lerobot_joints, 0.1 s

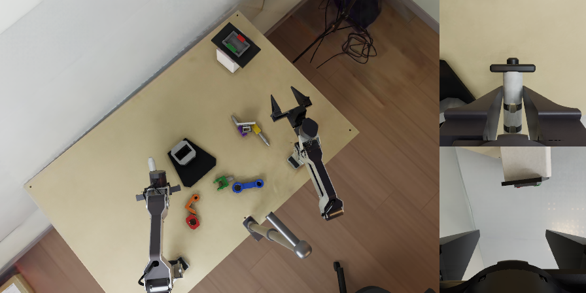R joints -21 1 0 0 -5 7, 229 -420 170, 96 -28 -1, 28 95 12, 88. L joints -35 89 58 -42 -12 -6, 285 186 76, 35 0 -94, 45 88 16, 26. Camera 44 72 1495, 14 -13 -98, -66 -75 0
{"right_j1.pos": -20.5, "right_j2.pos": 1.0, "right_j3.pos": 0.1, "right_j4.pos": 0.2, "right_j5.pos": -5.3, "right_j6.pos": 7.1, "right_grip.pos": 100, "left_j1.pos": -35.4, "left_j2.pos": 89.4, "left_j3.pos": 58.4, "left_j4.pos": -42.2, "left_j5.pos": -11.6, "left_j6.pos": -5.9, "left_grip.pos": 29}

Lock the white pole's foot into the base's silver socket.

{"right_j1.pos": -20.8, "right_j2.pos": 1.1, "right_j3.pos": 0.1, "right_j4.pos": 0.6, "right_j5.pos": -5.5, "right_j6.pos": 7.1, "right_grip.pos": 100, "left_j1.pos": -41.5, "left_j2.pos": 88.3, "left_j3.pos": 55.4, "left_j4.pos": -32.9, "left_j5.pos": -17.6, "left_j6.pos": -13.1, "left_grip.pos": 12}
